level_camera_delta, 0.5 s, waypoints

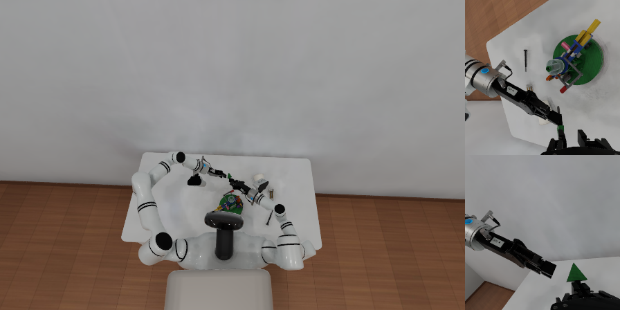R 10 1264 570, -74 24 63, 64 54 55, 8. L -40 1228 581, 63 77 8, -76 60 25, 23. Camera 1473, 1 86 50, 100 -1 0

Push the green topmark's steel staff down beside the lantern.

R487504491501500504492 L500500500500500500499
